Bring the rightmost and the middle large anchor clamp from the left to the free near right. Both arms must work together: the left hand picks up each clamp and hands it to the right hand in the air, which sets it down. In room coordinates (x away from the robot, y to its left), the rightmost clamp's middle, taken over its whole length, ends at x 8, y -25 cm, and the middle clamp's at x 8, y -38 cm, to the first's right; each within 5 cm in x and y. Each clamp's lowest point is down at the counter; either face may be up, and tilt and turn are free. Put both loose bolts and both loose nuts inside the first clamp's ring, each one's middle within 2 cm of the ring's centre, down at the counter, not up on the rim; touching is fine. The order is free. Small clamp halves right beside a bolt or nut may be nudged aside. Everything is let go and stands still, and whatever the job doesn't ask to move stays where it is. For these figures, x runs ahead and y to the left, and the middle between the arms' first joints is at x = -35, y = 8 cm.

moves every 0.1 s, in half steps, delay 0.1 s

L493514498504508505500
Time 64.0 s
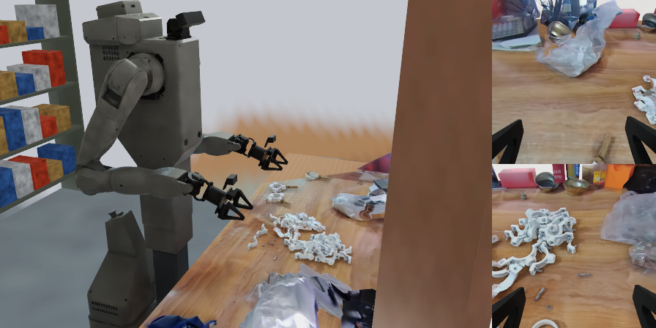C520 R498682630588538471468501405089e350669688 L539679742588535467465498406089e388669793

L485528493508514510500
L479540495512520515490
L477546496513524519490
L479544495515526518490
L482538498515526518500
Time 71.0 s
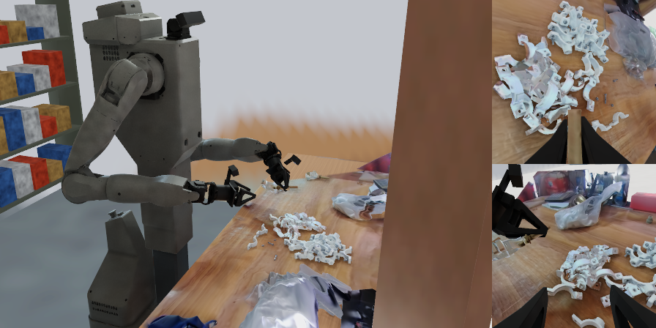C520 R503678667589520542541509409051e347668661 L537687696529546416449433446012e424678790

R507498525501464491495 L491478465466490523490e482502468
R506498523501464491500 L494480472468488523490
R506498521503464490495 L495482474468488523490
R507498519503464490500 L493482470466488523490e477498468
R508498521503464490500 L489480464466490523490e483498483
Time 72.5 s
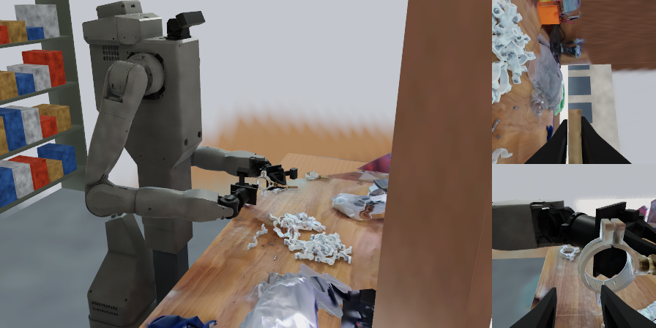C520 R503677683537502593593501463036e374670637 L534677679537501407498400498012e415678777

R504500500 L506494504e504500511
L500494500e507500512
L497494497
L499496503
L501494502
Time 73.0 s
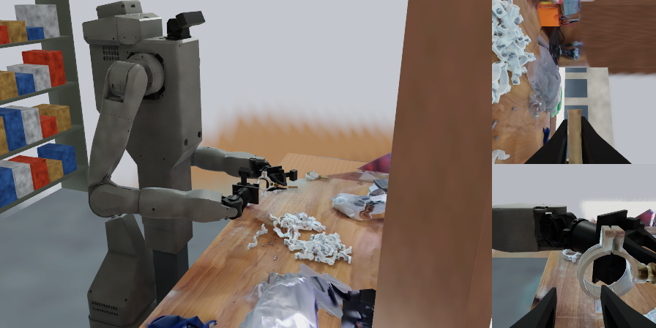C520 R504677683534501594594500466036e377671636 L534677679539500408500400500012e416678778

L501496502
L500496500
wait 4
R505500507498496505495
R509500514495492508495
R512498521494492507494
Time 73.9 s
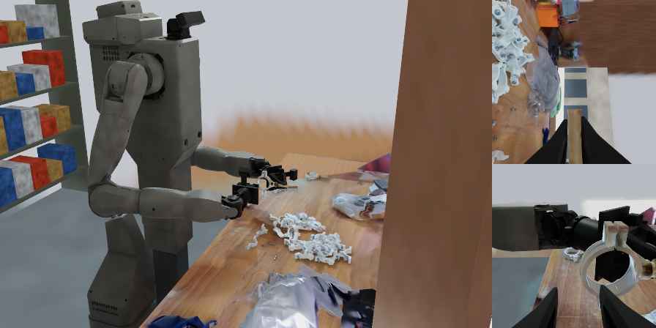C520 R504678685533503594594502467033e377671636 L534677680539500408500400500012e416678778

R517492517
R513496517
R509500518
R507500519499498503500
R509500518
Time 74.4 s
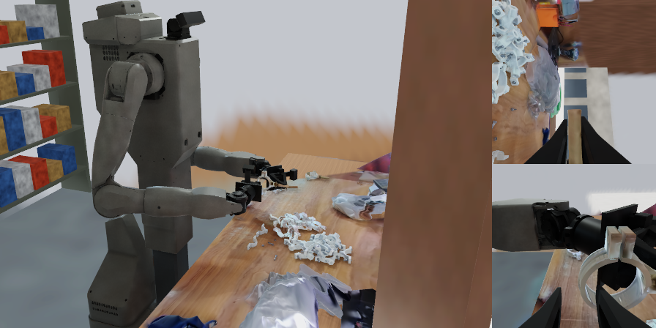C520 R506678688530506595595503470028e381671635 L534677680539500408500400500012e416678778

R510498515
R511496513
R506498511500500500472
R504498505500500500472
R503498501500500500486
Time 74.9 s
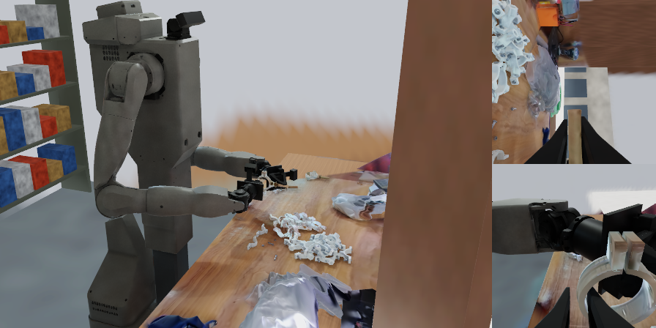C520 R507678691530507595595503470012e382671637 L534677680539500408500400500012e416678778

R501498502501498502492
R501498502501498502492
R501498502501500502492
hold
hold
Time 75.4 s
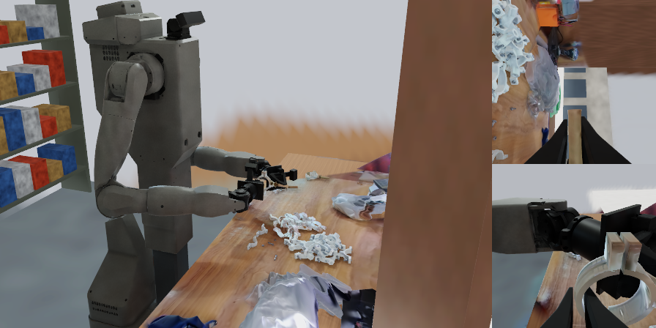C520 R508678691530508595595503470009e383671636 L534677680539499408500400501012e416678778

hold
hold
L500498500500500500515
L500498500500500500515
L500500500500500500513
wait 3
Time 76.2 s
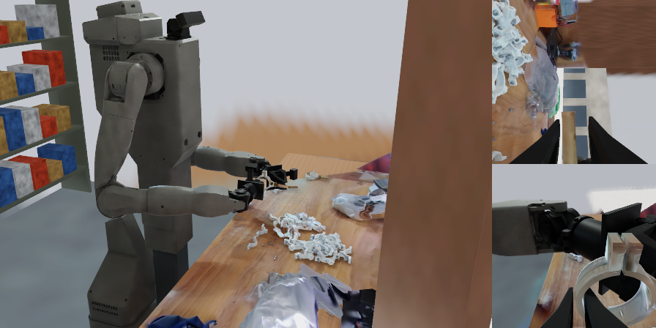C520 R508677691530507595595505470009e383672637 L534676680539499408500400501025e416678779

hold
R488502473496500500492 L504506528504500500500
R475506445492500501492 L512508560508500499500
R477508451493500503492 L512508555507498497500e517498568
R475514443487500505492 L505516560514498497508e514494584
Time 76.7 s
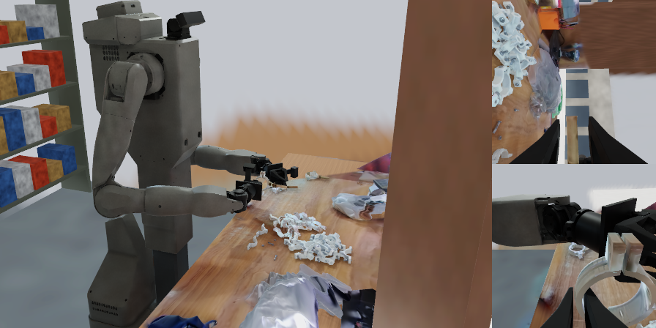C520 R505678687530509595595504470009e380670634 L536676686540501408499400498025e416678782

R467514446483498506492 L495520562520500497508
R462514437479498508492 L499518577520498497505
R474512452485500506492 L500514551513498500500
R473514450485500506492 L494514547515498499505e505486564
R470514447483498506492 L496516557516498498505e505482577
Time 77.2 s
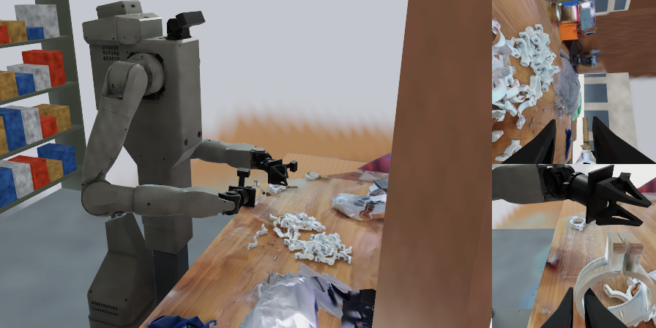C520 R499681674529523593595503469009e374664624 L537680700542513410498401485033e417676798

R460516438479498508492 L499516577521498494500
R473512450485500506492 L506516562516498496500
R475510450485500506492 L500516551515498499505
R468514448483500506492 L495518555516498498505
R462514437479498506492 L499514571520496497500e495474568
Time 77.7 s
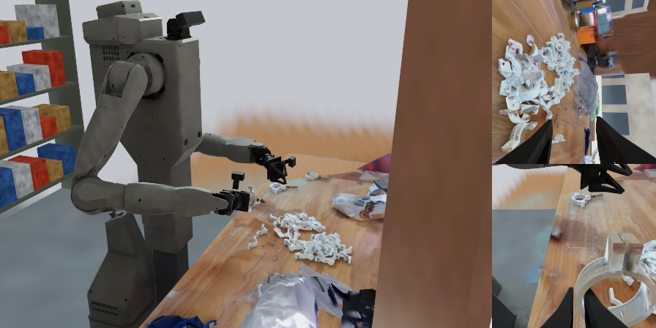C520 R493683663528536589595503469009e369658616 L537683713544523413495404473039e417672811

R473512450485500506492 L499516556515498499500e503476561
R474512452485500506492 L499516556516498498505
R470510447483500506492 L502516563519498495505
R461516436479500508492 L501516572521496494500
R472512448485500506492 L497516550515498499500
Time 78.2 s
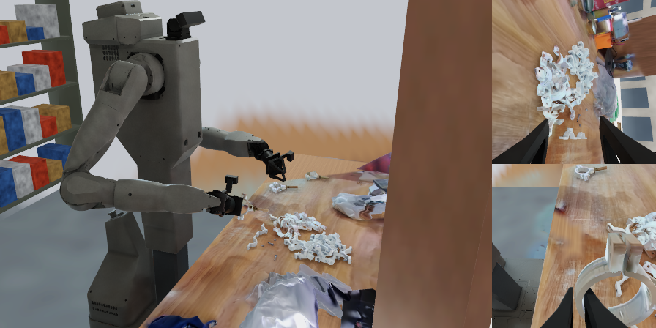C520 R485686651526549583595503469009e363651609 L537686727547533418493409459044e416667822

R474510452485500506492 L499514549516498498505
R467514446481498507492 L499516554522498496505e497474544
R461518436476498509492 L498514565526496495500
R460524427470500511492 L501520577532494494500
R463526430467500510492 L502520574535494496500
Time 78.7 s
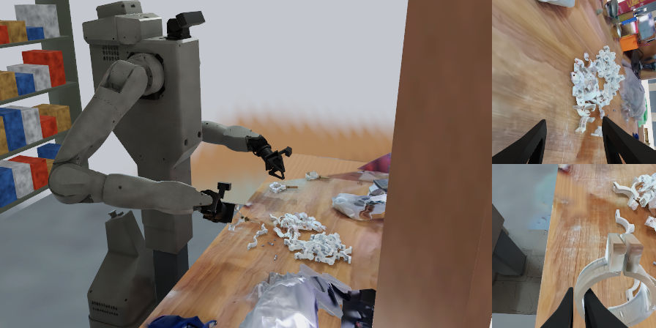C520 R478690637522564574595503469009e358642602 L538690742551546428492418443048e414662832

R475520456477500506492 L497512544523498498500
R480524463476500509492 L499510539524498495506
R483528461469500509492 L503516548532494494506
R485530465464500511492 L504516550538494492505
R486526469464500511492 L503518544538494492500
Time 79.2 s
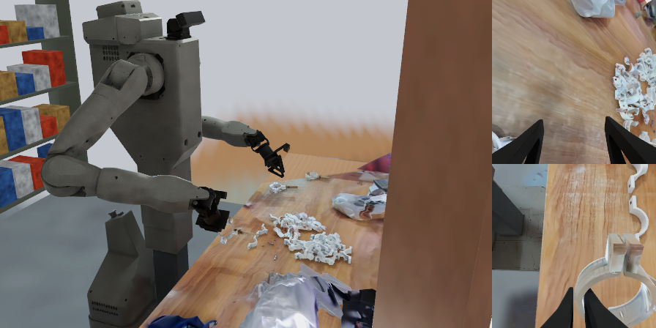C520 R472698626516582555595502468009e356634596 L538694755556561444493437423053e413657838

R497524474463500509492 L504516535538494492500
R498524477463498509492 L503516526536494493500
R501524480463498509492 L505516524536494493500
R503520480465500509492 L510514526536494493500
R502518478465500509492 L512514526535496491505
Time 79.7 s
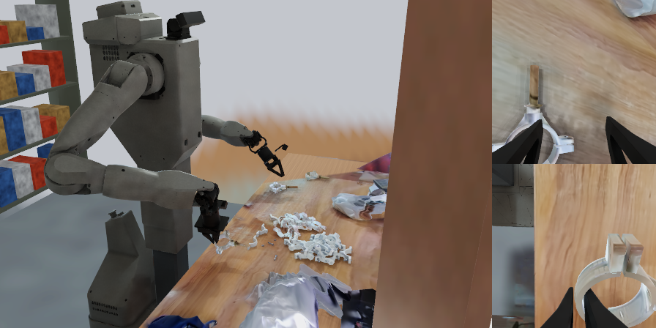C520 R469706621507596526595502469009e360632592 L539700764562573471496467406054e415656840

R501520478465500509492 L514516525535496491505e508516482
R503522486475500507492 L509514518528496494505e501520474
R507518491486500503492 L506512511518496497500
R507516491492502501492 L501510502511498500500
R504516494 L502510506510498498500
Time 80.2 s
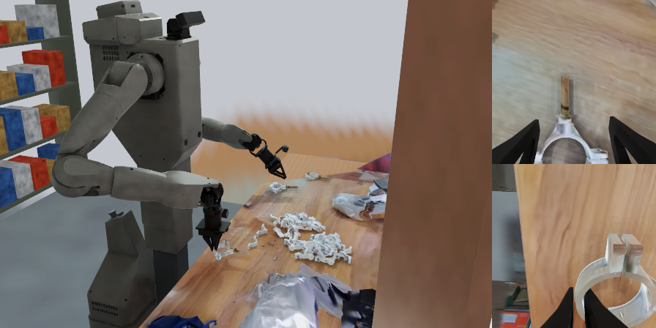C520 R468711617501600504595501469009e364633592 L541702768567573491497490401060e417659837

R501518497496500501492 L503506507510498498500e488516473
R501516497494500502492 L502506506508498499500e484520468
R502514495 L498510501506498500500
R502514495496502501492 L501508504506498500500
R502510495 L502504506e495508487
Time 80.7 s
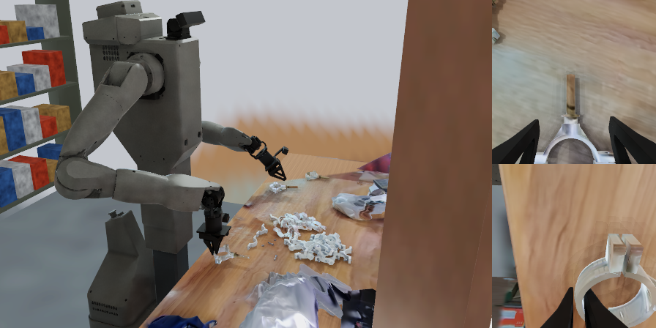C520 R468715617500600501595500469009e365635593 L541704769568573497499497400060e415661832

R502504499 Le495508487
hold
L499504496
L499502498
hold
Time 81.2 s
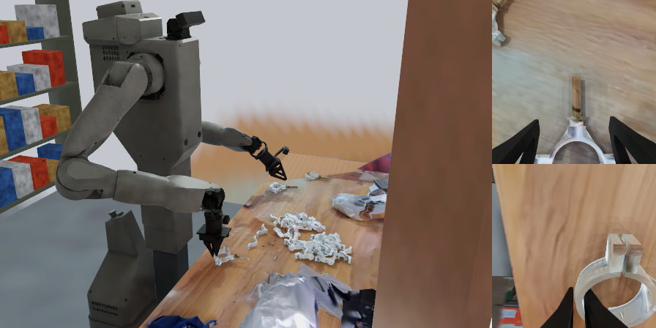C520 R468716616499600500595501469009e366636593 L542704771568573499499499400060e415662831

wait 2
R502506499
R500512500
R500512500
R498514501 Le487508483
R500516500 Le486510480
R500514500
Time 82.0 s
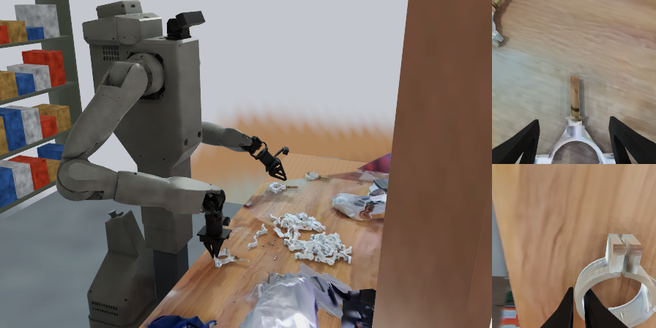C520 R469718616499600500595501468009e366637594 L542704770568573499499500400060e414663830

R500500500 L500500500
R500500500 L500500500
hold
hold
R496502501500500500515 L522518501500498500491
